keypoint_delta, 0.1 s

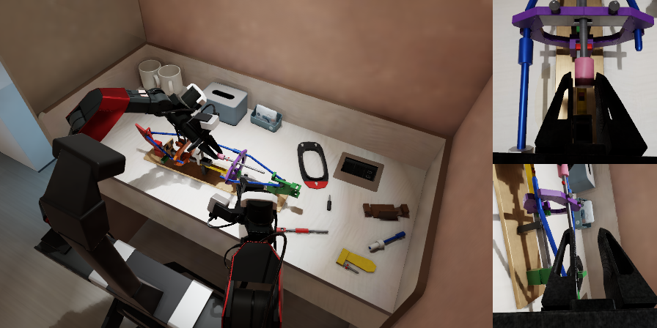R -13 688 550, -26 21 94, 29 -91 28, 18. L -84 741 704, 68 65 -33, -43 0 -90, 16. Camera 854, 0 74 67, 100 0 0

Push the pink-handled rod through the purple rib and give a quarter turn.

R500500500499504499501496501 L506504497508498513495498485
